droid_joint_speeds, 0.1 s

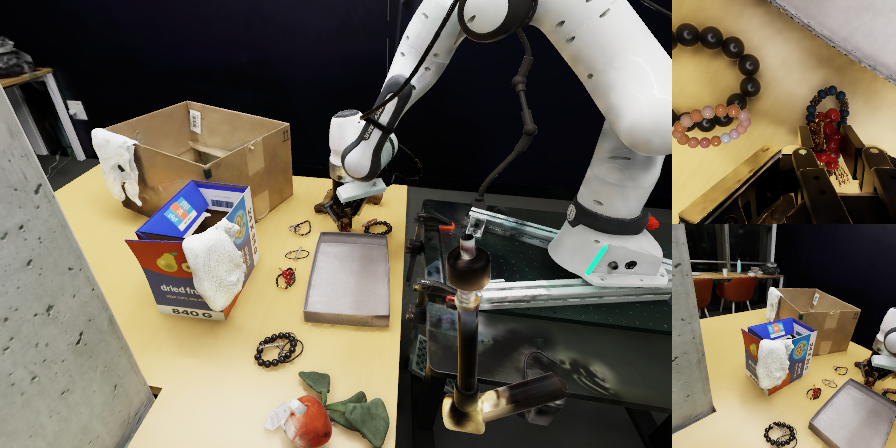R joints -18 49 0 -109 -2 158 37, 573 -175 25, -1 0 -100, 79 61 0, 27. Camera 404 752 683, 17 -80 -57, -98 -21 0

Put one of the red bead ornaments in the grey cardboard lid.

[0.00, -0.32, 0.00, -0.15, 0.01, -0.15, -0.01, 1.00]
